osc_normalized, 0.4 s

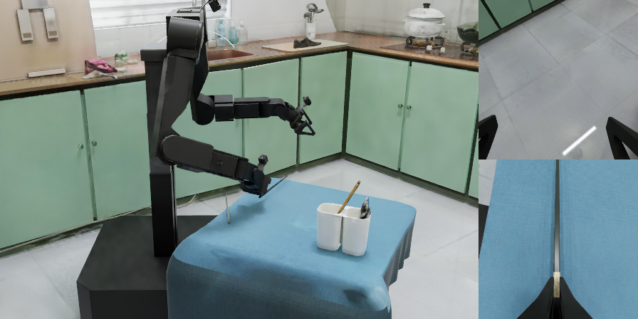R 378 -140 39, 36 61 -70, 87 -50 0, 5. L 604 268 160, 82 9 -56, 0 -99 -15, 99. Base. Camera 263 -2027 856, 2 94 -34, 100 -2 0

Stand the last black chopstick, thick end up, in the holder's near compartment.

[-0.008, -0.017, 0.023, 0.003, -0.006, -0.002, 1.00, 0.000, 0.000, 0.000, 0.000, 0.000, 0.000, -0.98, 0.000, 0.000, 0.000]
